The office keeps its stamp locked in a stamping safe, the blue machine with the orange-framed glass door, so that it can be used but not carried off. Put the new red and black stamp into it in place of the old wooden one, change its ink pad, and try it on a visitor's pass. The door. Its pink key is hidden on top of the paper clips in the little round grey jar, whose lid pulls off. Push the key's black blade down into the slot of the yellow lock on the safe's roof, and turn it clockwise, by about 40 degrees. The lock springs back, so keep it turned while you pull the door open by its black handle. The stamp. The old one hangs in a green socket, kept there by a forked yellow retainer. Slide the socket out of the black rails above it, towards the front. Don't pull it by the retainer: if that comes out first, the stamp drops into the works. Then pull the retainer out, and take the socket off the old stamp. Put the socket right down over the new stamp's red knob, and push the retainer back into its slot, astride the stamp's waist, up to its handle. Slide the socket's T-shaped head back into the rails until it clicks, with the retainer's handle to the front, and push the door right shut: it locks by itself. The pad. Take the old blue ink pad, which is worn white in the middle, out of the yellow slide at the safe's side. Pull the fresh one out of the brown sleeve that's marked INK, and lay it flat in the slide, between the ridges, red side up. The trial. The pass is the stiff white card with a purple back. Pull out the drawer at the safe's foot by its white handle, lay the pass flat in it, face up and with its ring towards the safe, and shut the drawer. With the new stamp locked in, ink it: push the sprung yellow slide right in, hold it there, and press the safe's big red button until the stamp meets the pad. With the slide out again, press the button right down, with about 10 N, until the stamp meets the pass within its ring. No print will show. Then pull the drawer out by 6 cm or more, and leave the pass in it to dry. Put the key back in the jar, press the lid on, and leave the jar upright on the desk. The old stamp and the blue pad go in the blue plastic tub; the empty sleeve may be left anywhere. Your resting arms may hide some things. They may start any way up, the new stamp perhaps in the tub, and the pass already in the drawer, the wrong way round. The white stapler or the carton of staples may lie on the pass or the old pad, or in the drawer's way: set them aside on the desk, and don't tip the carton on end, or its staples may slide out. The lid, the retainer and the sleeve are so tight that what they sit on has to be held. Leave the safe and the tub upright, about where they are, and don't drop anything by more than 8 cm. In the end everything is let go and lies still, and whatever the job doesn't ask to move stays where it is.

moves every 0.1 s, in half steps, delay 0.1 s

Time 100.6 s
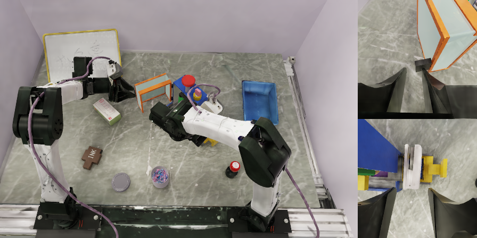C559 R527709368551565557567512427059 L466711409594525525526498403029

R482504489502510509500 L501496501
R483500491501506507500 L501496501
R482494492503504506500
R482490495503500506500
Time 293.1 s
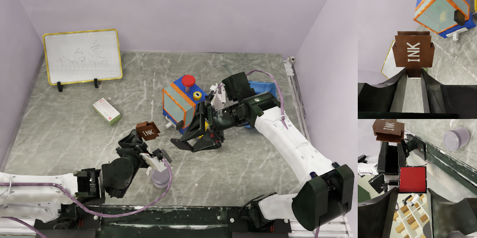C559 R514677339418557497557582492052 L476686352536520591543583465024

R532546552571494486490 L458556560451496545490
R533544554572496483490 L461558561449494539490
R528532545556498487490 L477552537459498529490
R528530545557498486490 L477548537459496524490
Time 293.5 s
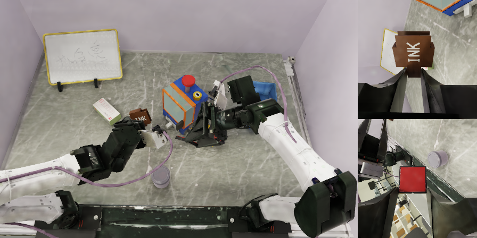C559 R517683344421560510561578515052 L468690365522544587533581451024

R529530549559498487490 L474542543459494521490
R525526542550498487490 L480532540467494517490
R528528545554498485490 L472530550465490513490
R529526549557498483490 L474534548461490511490
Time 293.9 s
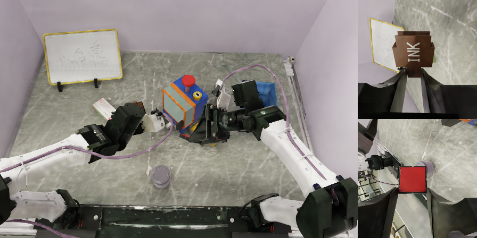C559 R520687348423560520563571530052 L464693372513558580530575441024

R525524542549498485490 L483528537467494508490
R530524548553500481490 L478532547462490505490
R533526554558498480490 L475538544456492502490
R540536558565500476490 L478544558449488501490
